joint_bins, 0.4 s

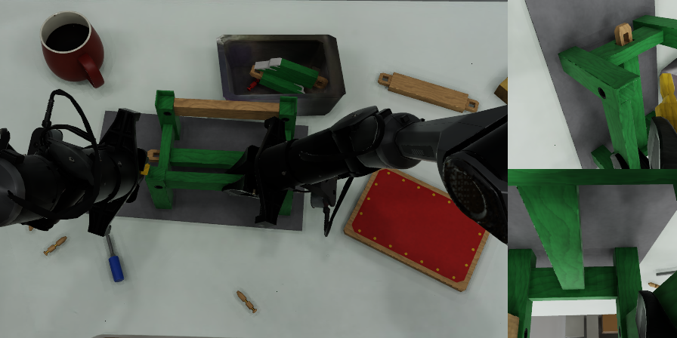R joints 31 142 -77 89 33 46, 336 57 88, 5 68 -73, -100 7 -1, 14. L joints -23 101 -36 -67 -4 -28, 319 176 177, 49 -16 -85, 82 -26 52, 13. Camera -23 23 955, 40 1 -92, 2 -100 0

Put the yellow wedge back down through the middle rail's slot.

128 128 128 128 128 128 0 173 156 90 132 191 120 0
